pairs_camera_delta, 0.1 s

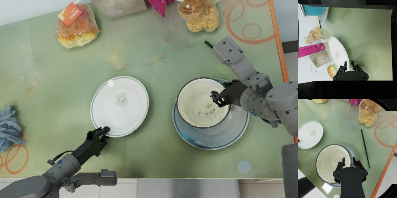R 190 -24 637, -17 -16 97, 82 -57 5, 33. L -133 106 760, 53 -49 70, -2 81 58, 19. Camera 695, -31 -32 -90

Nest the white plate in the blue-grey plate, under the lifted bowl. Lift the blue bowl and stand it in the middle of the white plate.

R: position x=-1 y=-1 z=+3 rotation rx=-0.3 ry=-0.4 rz=+0.2 grip=-33 | L: position x=+2 y=-4 z=+1 rotation rx=+0.7 ry=-0.1 rz=-0.6 grip=-19
